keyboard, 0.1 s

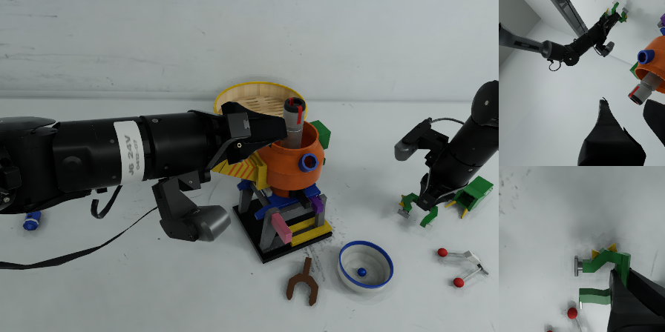R 326 474 436, -9 99 12, 71 -2 70, 13. L 17 231 305, 84 23 49, -50 67 55, 43. Camera 515, 1 67 74, 100 -1 0

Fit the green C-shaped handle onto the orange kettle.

R> a1 f1 x12
